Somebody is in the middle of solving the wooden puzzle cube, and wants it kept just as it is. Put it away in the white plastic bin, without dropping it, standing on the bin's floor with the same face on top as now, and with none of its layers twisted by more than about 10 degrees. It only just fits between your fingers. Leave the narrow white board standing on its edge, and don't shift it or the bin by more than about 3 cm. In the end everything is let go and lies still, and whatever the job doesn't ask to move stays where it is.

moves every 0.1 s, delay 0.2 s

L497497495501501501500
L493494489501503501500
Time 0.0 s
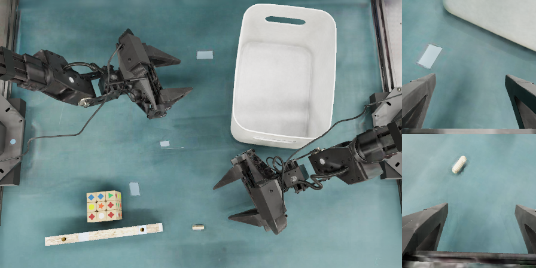C577 R507692261419548466452481586061 L482689324582545535542494409060

L489489480504507505500
L487484474507510508500
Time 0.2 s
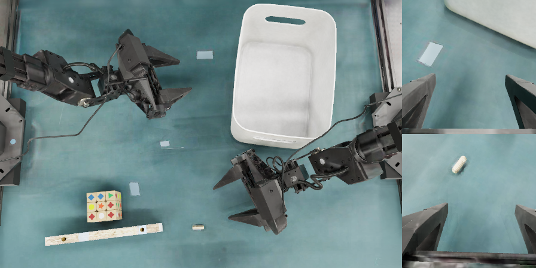C577 R507692261419548466452481586061 L481690324582546535542494409060

L486482471509513510500
L484484471509514511500
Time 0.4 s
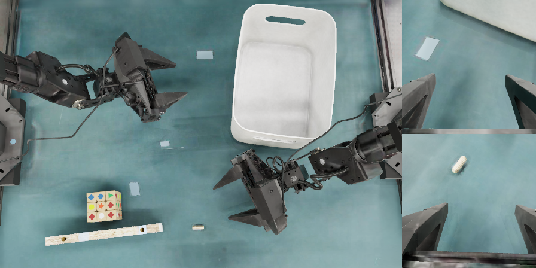C577 R507692261419548466452481586061 L479688321581549532538498407060

L482485471509515512500
L482486471509516512500
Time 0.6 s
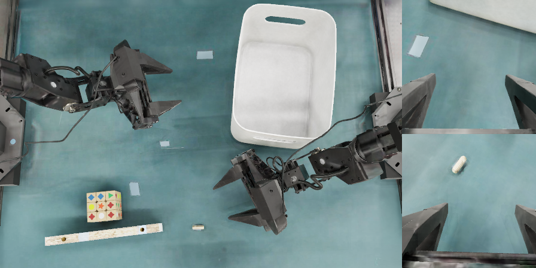C577 R507692261419548466452481586061 L476685317580553529530506405060

L482488470509516512500
L482489471508517511500
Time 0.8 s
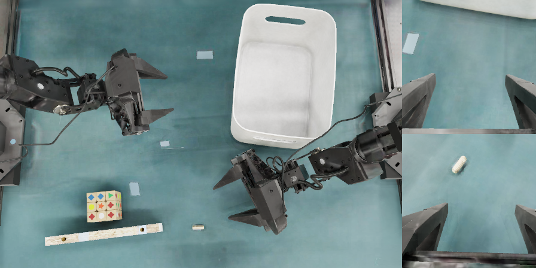C577 R507692261419548466452481586061 L473683312578558524520514403060

L482489469507518511500
L483490471507518510500
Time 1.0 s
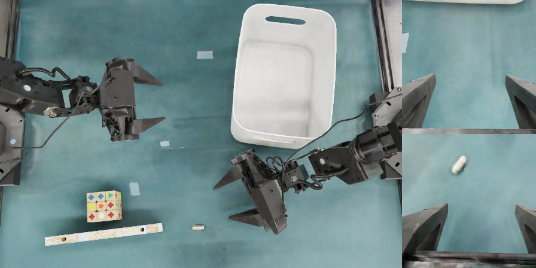C577 R507692261419548466452481586061 L470680308576562520509521403060

L483491471507519510500
L483492472506519510500
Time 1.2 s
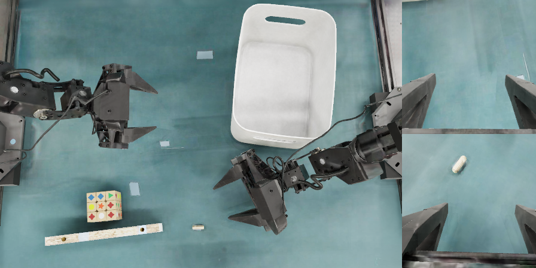C577 R507692261419548466452481586061 L467678303573567515496525403060

L483492473506520509500
L485491472505520508500
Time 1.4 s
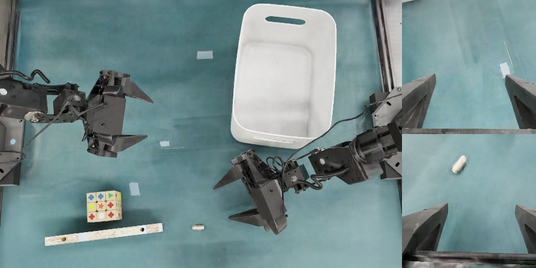C577 R507692261419548466452481586061 L464677299570571509483529406060

L486491472503519508500
L488490473502520508500
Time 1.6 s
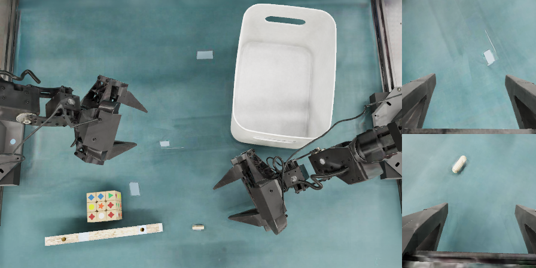C577 R507692261419548466452481586061 L461676295566575504469531410060

L489489473502520507500
L490490474502520507500
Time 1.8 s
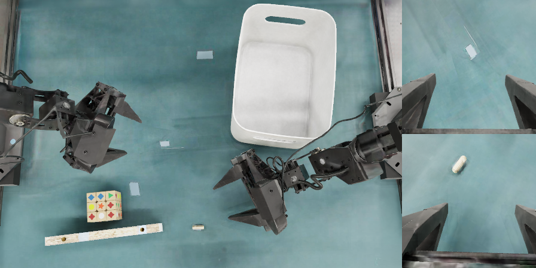C577 R507692261419548466452481586061 L458675290561579498456531416060

L490491473501521507500
L490492474501521508500
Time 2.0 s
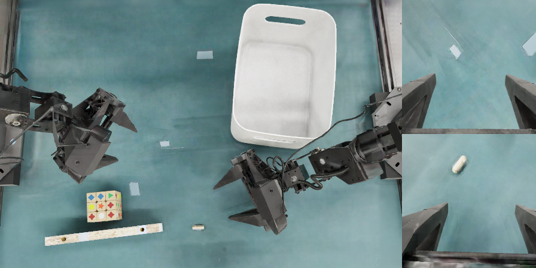C577 R507692261419548466452481586061 L456674286556582491444530422060

L490493475500520508500
L491493474500520508500
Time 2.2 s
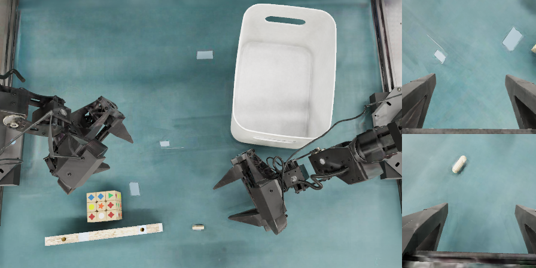C577 R507692261419548466452481586061 L454673282550585485433528431060

L491495475499520508500
L490496475499521508500
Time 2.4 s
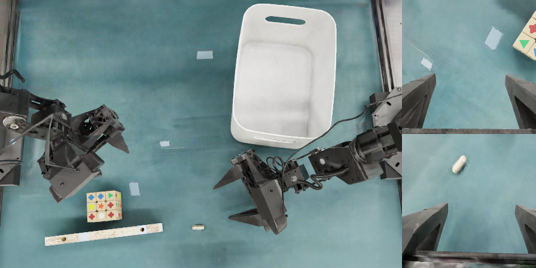C577 R507692261419548466452481586061 L452672279543588480423524440060

L491497476498520509500
L491498476498520509500
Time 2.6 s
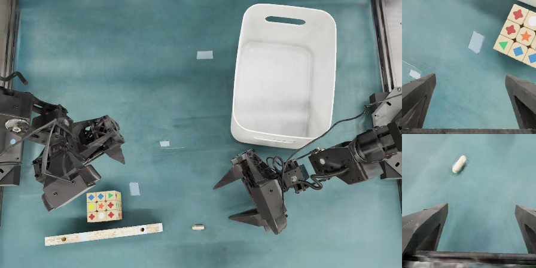C577 R507692261419548466452481586061 L450672275536590475415520451060

L492500477498517509500
L494500479498514507500
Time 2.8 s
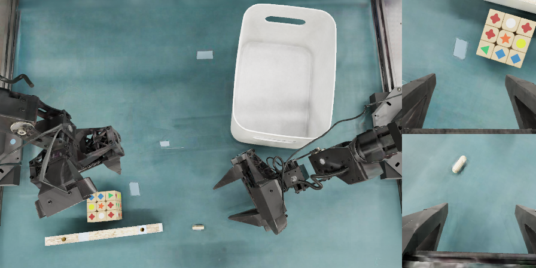C577 R507692261419548466452481586061 L448672271527592470409515462060

L495500482498511505500
L497500485498509504500
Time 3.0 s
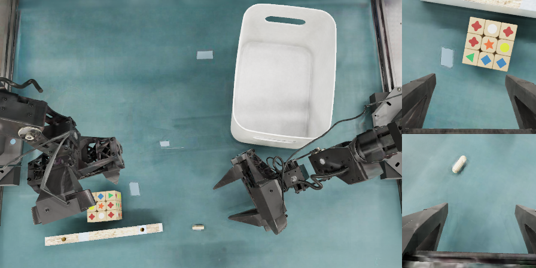C577 R507692261419548466452481586061 L447672268519593467405509471060

L499500487498506503500
L500500489499505502500
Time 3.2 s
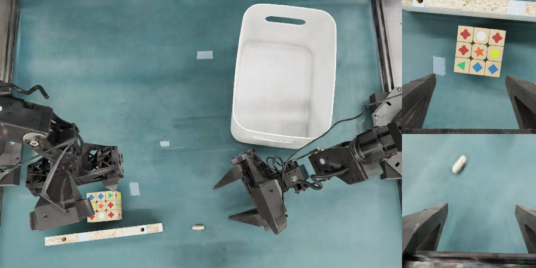C577 R507692261419548466452481586061 L446673265514593466403506477060

L500501489499504501500
L500501489499504501500
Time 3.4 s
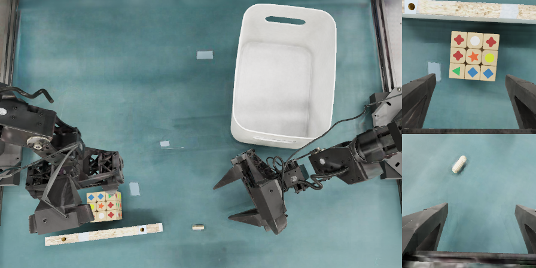C577 R507692261419548466452481586061 L446674264511593465402504480060

L500502489499504502500
L501501492
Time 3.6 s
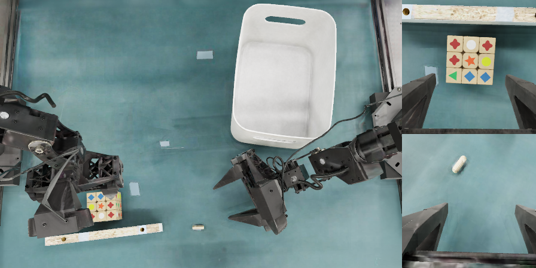C577 R507692261419548466452481586061 L445674262509593465402503483060

L502498494
L503497496
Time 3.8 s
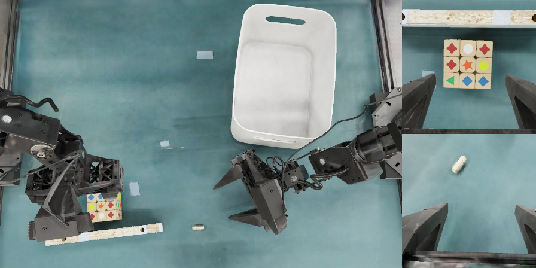C577 R507692261419548466452481586061 L445675261508593465401503484060

L503497496
L503497496
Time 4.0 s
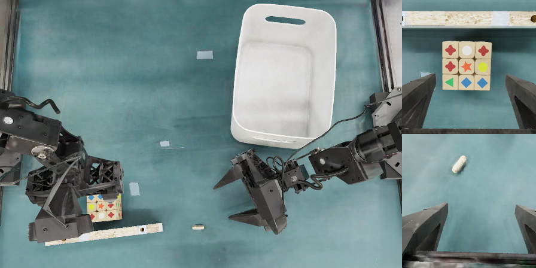C577 R507692261419548466452481586061 L445675261507593465401502485060

L503497496
L503498497
L501499499
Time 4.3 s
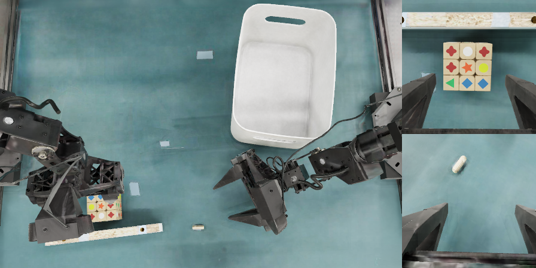C577 R507692261419548466452481586061 L445675261507593464401502485060

L501499499
hold
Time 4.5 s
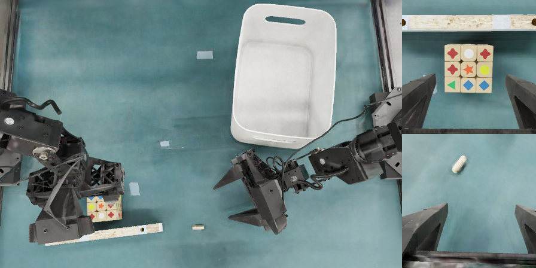C577 R507692261419548466452481586061 L445675260507593464401502485060

hold
hold
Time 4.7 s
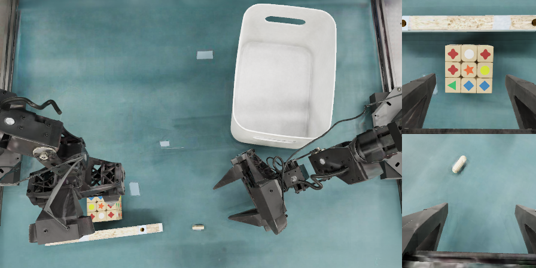C577 R507692261419548466452481586061 L446675260507593464401502485060

hold
L500506502
L499513503500501500500
L499518504
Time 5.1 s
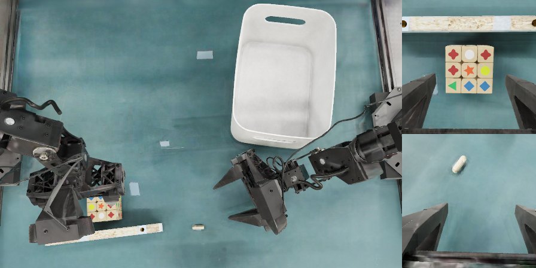C577 R507692261419548466452481586061 L446675260507593464401502486060

L498520504501501501500
L497515505
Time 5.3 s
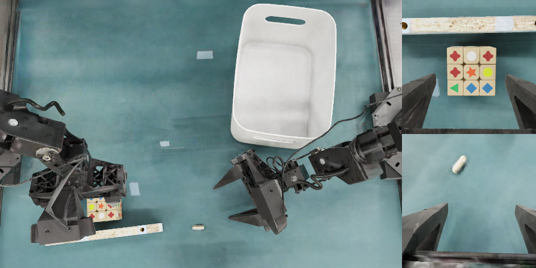C577 R507692261419548466452481586061 L446677260508593463401503487060

L496513504
L497513504
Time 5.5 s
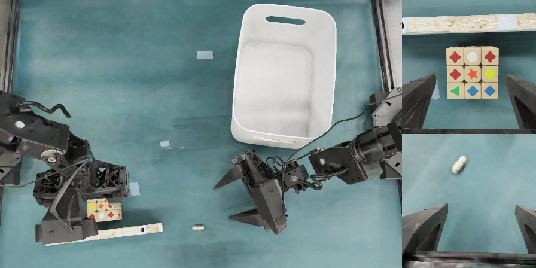C577 R507692261419548466452481586061 L447679260507593464401503488060

L497512504
L497511503
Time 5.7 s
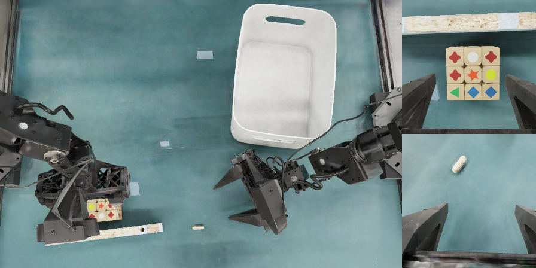C577 R507692261419548466452481586061 L447681260507593464401503488060

L497511503
L496510503
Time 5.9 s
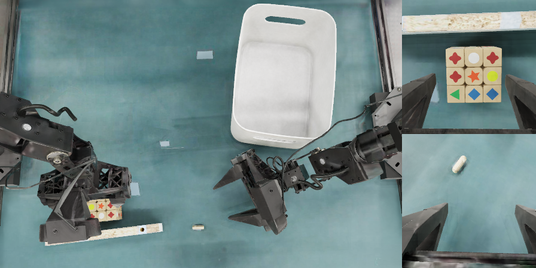C577 R507692261419548466452481586061 L447682260507593464401503488060

L496509503
L495509503
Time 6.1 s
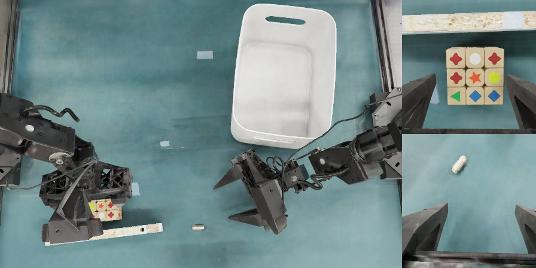C577 R507692261419548466452481586061 L447684260507593464401503488060

L495508503
L495506503
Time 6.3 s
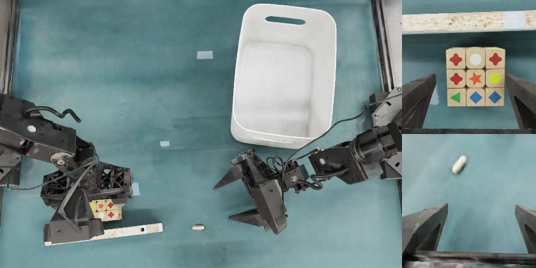C577 R507692261419548466452481586061 L447684260507593464401503488060

L496504504
L495503503
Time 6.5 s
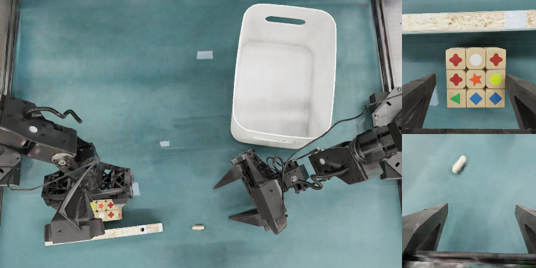C577 R507692261419548466452481586061 L447685260507593464401503488060

L495503503
L496502503
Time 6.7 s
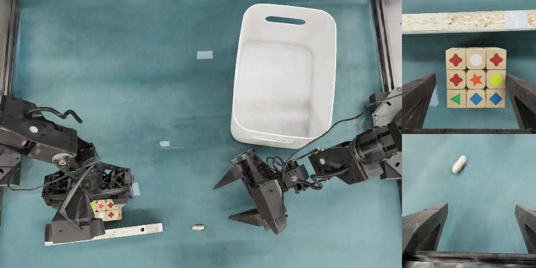C577 R507692261419548466452481586061 L447685260507593464401503488060

L498502503
L500501502
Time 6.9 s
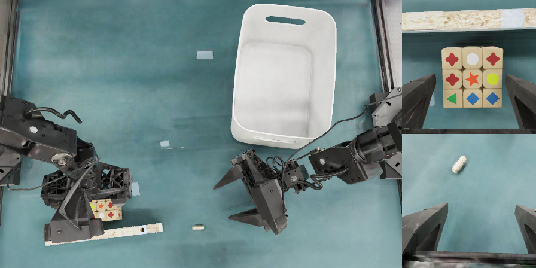C577 R507692261419548466452481586061 L446686260506593464401502488060

hold
hold
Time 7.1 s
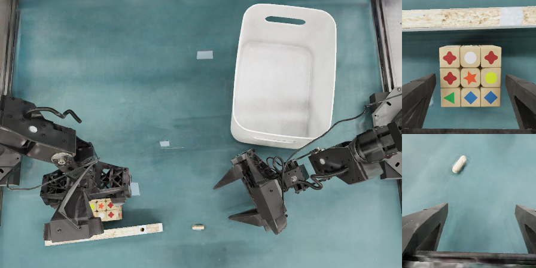C577 R507692261419548466452481586061 L446686260506593464401502488060

hold
L499501500
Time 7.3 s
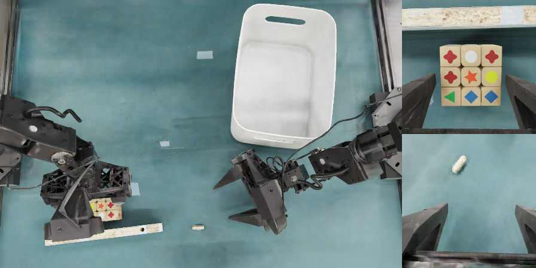C577 R507692261419548466452481586061 L446686260506593464401502488060

L499503501
L500504500
L500504499
L499505500
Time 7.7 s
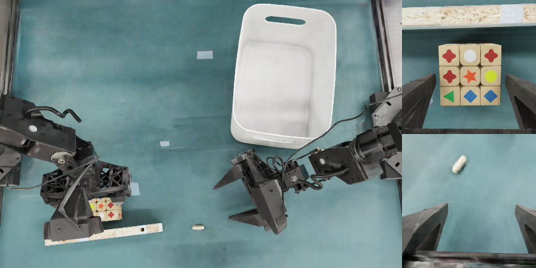C577 R507692261419548466452481586061 L446687261507593464401502488060

L500505499
L500505499
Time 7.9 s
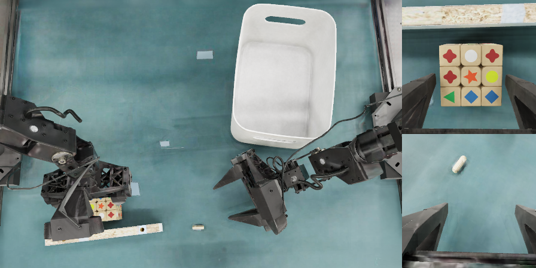C577 R507692261419548466452481586061 L446687261507593464401503488060

L500505500
L500505499
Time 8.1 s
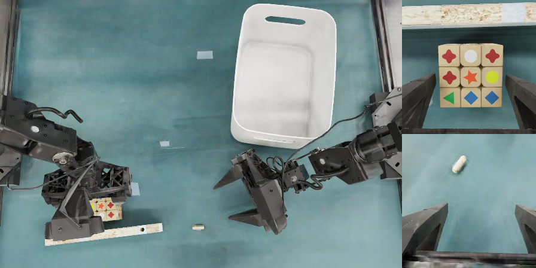C577 R507692261419548466452481586061 L446688261507593464401503488060

L499506499
L499506499
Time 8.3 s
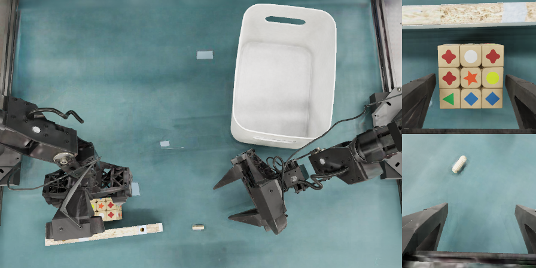C577 R507692261419548466452481586061 L446689261507593464401503488060

L499507500
L499508500
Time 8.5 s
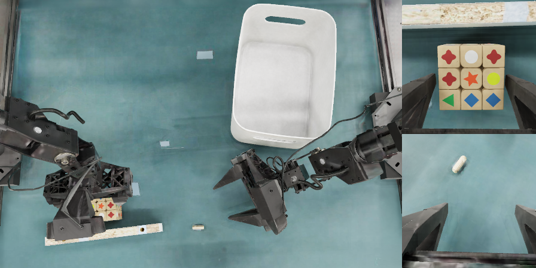C577 R507692261419548466452481586061 L446690261507593464401503488060

L499508500
L499508499
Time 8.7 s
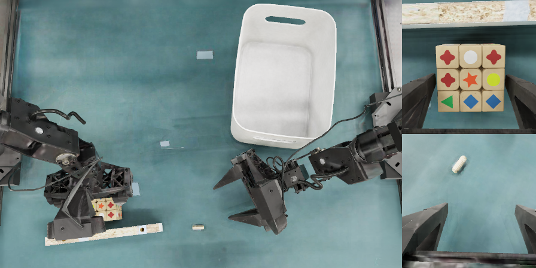C577 R507692261419548466452481586061 L446691261507593464401503488060

L500508499
L500507499
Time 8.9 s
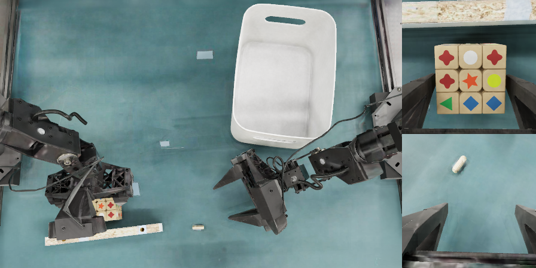C577 R507692261419548466452481586061 L446692261507593464401503488060

L500505499
L499504499500500500480
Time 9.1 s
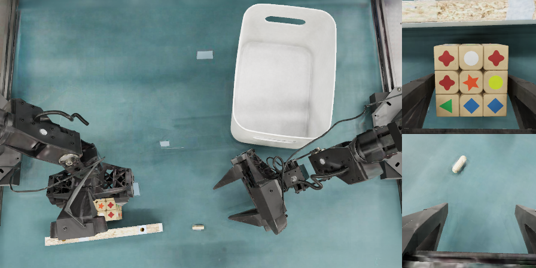C577 R507692261419548466452481586061 L446693261507593464401503488060

L499502499500500500480
L499501499500500500485
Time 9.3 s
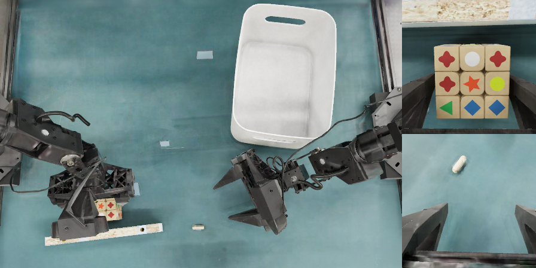C577 R507692261419548466452481586061 L446694261507593464401503487058

L499502499500500501485
L499502499500500501485
